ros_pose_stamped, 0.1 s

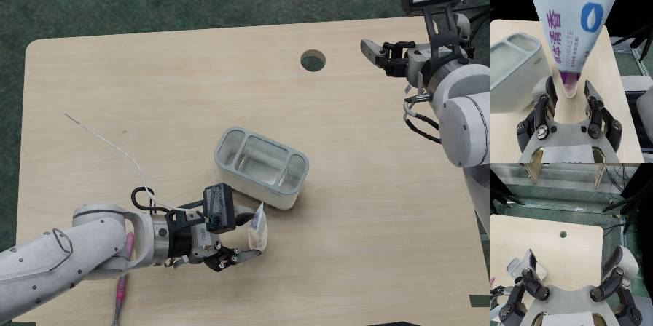R 563 -238 297, 82 13 -55, 14 -99 -2, 126. L 340 -10 84, 5 -93 -36, -100 -7 4, 53. Camera 118 20 1057, 33 -2 -94, -7 -100 0
right_pose: {position: {x: 0.5628, y: -0.2383, z: 0.2974}, orientation: {x: -0.878, y: -0.059, z: -0.472, w: 0.042}}
right_gripper: {position: 0.1262}
left_pose: {position: {x: 0.3399, y: -0.0100, z: 0.0837}, orientation: {x: 0.612, y: -0.551, z: 0.403, w: 0.398}}
left_gripper: {position: 0.0532}

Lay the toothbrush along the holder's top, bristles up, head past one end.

left_pose: {position: {x: 0.3377, y: 0.0023, z: 0.0880}, orientation: {x: 0.611, y: -0.552, z: 0.403, w: 0.400}}
left_gripper: {position: 0.0539}
